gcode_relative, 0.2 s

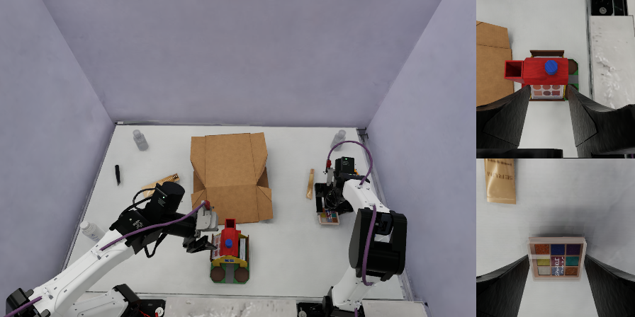R 336 -345 31, 24 1 -97, 0 -100 -1, 70. L 172 45 203, -1 -86 -50, -100 1 1, 50. Camera -86 -35 980, 56 2 -83, 2 -100 -1

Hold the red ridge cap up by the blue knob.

T1 G91 G1 X-9.4 Y20.5 Z15.3 A2.7 B-3.0 C6.5 S28.6
T2 G91 G1 X0.0 Y0.0 Z0.0 A0.0 B0.0 C0.0 S50.2
